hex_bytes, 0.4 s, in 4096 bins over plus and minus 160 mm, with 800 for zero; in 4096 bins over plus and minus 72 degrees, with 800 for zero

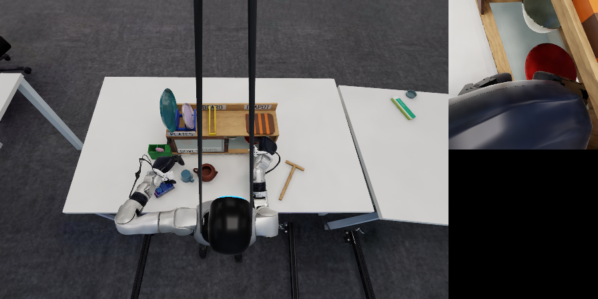R 164 967 530, -48 76 44, 30 -33 90, 27, tips -20 62 119, -20 104 119, -53 46 56. L -185 964 385, 50 86 -7, 34 -13 93, 73, tips 15 41 125, 18 131 123, 51 52 62. Camera 1049, 2 89 46, 100 -2 0

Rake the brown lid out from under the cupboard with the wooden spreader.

79971E763800800800A36800800800800800800800800800800800800800800800262800800800800800800800800800
